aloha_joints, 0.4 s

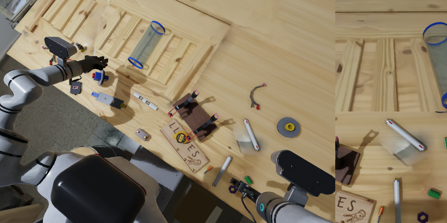R joints 41 41 -88 -112 -67 -113 234, 219 -301 233, 0 0 -100, 0 -100 0, 64. L joints 15 -82 78 126 132 67 -195, 350 391 117, 69 3 -72, 2 -100 -2, 18. Camera 228 -95 763, 11 19 -97, 54 -84 -10
[0.266, -1.437, 1.359, 2.206, 2.298, 1.163, -3.411, 0.28, 0.713, 0.712, -1.533, -1.950, -1.177, -1.976, 4.078, 1.00]

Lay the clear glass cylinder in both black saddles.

[0.439, -1.749, 1.521, 2.238, 2.571, 0.898, -3.271, 0.26, 0.713, 0.712, -1.533, -1.950, -1.177, -1.976, 4.078, 1.00]
